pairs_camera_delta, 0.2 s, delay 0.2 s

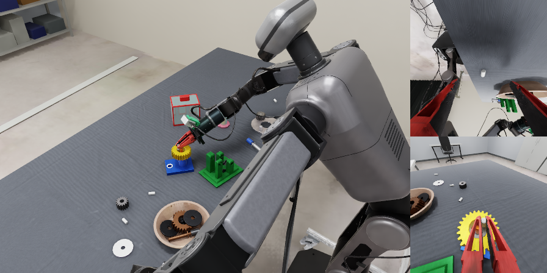R -94 30 1239, -82 58 -4, -43 -57 70, 9. L -47 395 881, 35 39 85, -77 -40 50, 88. Camera 906, 0 -78 -63

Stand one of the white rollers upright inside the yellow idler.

R: position x=+1 y=+2 z=+3 rotation rx=+0.0 ry=-0.2 rz=+0.5 grip=+15 | L: position x=+0 y=+0 z=+0 grip=+1
